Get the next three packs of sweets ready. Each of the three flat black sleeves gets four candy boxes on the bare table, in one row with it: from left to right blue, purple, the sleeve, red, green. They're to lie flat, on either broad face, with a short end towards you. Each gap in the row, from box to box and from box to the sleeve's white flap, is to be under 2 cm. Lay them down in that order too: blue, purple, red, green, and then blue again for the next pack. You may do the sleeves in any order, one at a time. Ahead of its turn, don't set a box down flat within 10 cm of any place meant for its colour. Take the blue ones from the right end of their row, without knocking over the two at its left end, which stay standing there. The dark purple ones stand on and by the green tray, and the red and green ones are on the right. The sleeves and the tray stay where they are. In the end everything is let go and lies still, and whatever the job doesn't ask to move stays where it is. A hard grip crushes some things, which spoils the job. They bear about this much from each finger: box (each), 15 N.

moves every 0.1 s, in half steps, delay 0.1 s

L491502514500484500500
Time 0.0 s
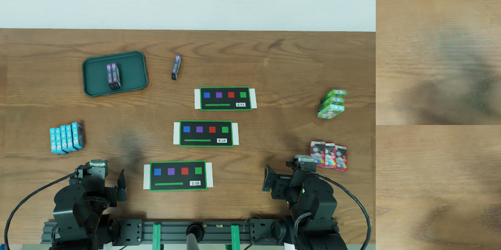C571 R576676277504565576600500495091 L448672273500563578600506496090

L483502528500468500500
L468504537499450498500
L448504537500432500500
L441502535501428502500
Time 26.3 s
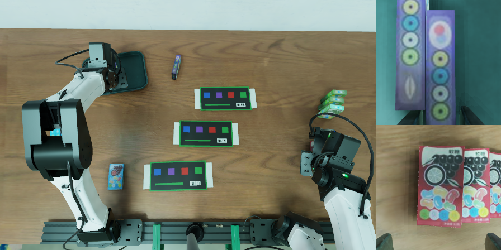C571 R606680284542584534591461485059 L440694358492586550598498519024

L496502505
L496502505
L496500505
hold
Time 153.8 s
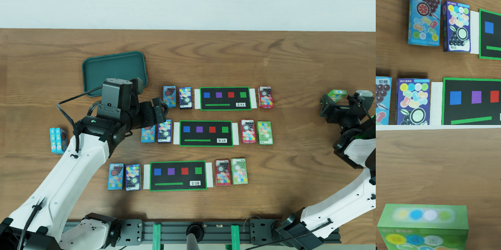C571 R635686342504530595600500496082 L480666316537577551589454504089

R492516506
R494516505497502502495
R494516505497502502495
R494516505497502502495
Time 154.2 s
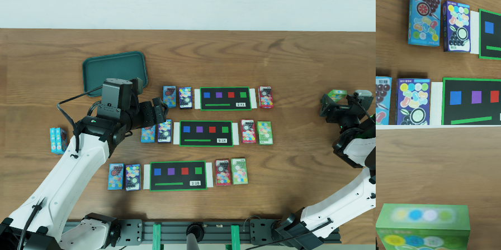C571 R635687342504531595600500496079 L480666316537577551589454504089

R494510505498502501495
R497504502500500500495
R500502500500500500495
R500502500500500500495
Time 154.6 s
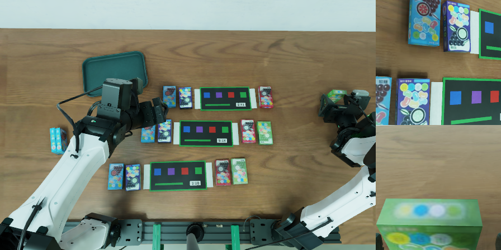C571 R634688343504532595600501495071 L480666316537577551589454504089

R500500500500500500495
R500500500500500500495
R500498500500500500495
R500498500500500500495
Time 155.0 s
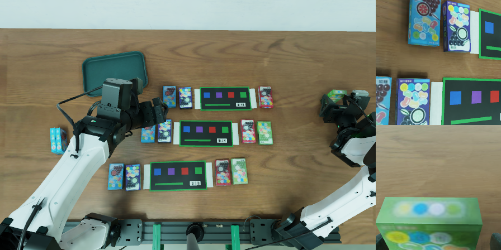C571 R634688342505532595600501495064 L480666316537577551589454504089

R500498500500500500495
R500500500500500500495
hold
hold
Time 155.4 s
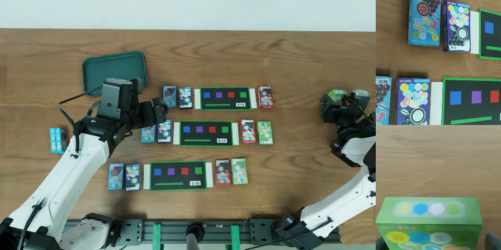C571 R634688342505532595600501495058 L480666316537577551589454504089

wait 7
R500498500500500500495
R500500500500500500495
R500498500500500500495
R500498500500500500495
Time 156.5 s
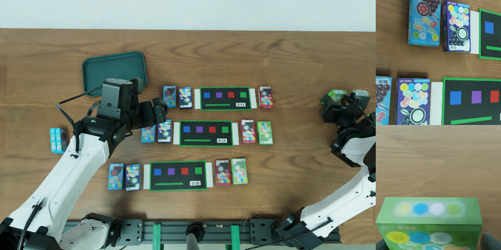C571 R634688342505532595600501495052 L480666316537577551589454504089

R500500500500500500495
R500500500500500500495
hold
hold
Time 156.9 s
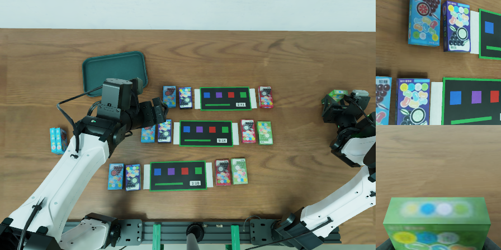C571 R634688342505532595600501495046 L480666316537577551589454504089

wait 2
R500482490
R499466478
R498442474
R494420472500498497500
R497430480
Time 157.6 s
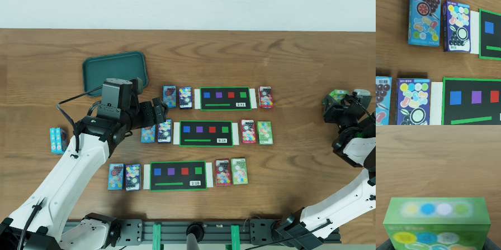C571 R634685341504534594600503495046 L480666316537577551589454504089

R498456484504498495500
R494486485
R494498485
R495496484
